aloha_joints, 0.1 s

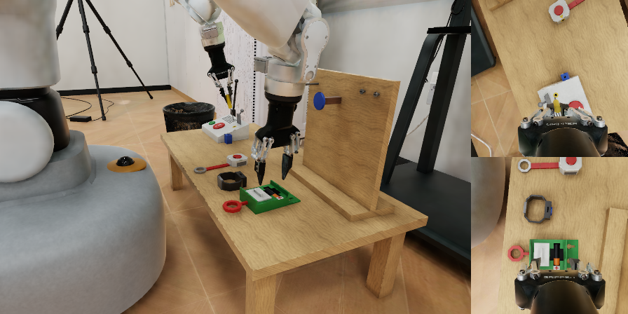R joints 8 41 -66 86 9 -30 -63, 472 -225 279, -1 13 -99, 100 8 0, 57. L joints -50 -58 118 -90 -38 15 34, 558 229 357, 24 -5 -97, -92 32 -25, 13. Camera 162 -740 559, 37 85 -36, 92 -40 0
[-0.880, -1.015, 2.063, -1.573, -0.659, 0.262, 0.591, 0.13, 0.136, 0.716, -1.147, 1.508, 0.164, -0.515, -1.095, 0.56]

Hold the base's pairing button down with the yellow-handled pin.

[-0.848, -1.025, 2.061, -1.556, -0.656, 0.258, 0.573, 0.00, 0.120, 0.676, -1.125, 1.505, 0.199, -0.460, -1.088, 0.73]
